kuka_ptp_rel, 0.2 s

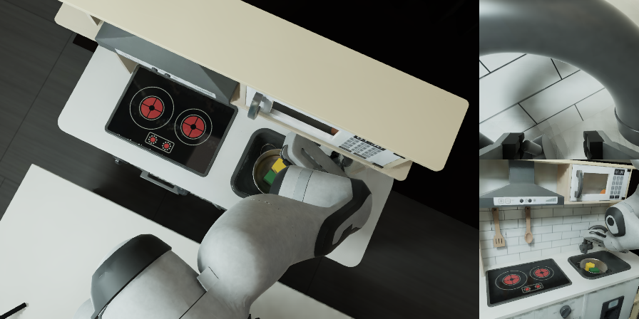R joints -15 14 -6 -138 148 143 -89, 530 -171 51, 88 0 -47, -22 -89 -41, 47. Camera 273 -68 1055, 14 6 -99, 43 -90 0

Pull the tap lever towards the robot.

PTP_REL {A1 0.64, A2 -0.30, A3 -1.23, A4 -1.51, A5 -0.01, A6 -1.08, A7 -7.87}
GRIP(46.5)
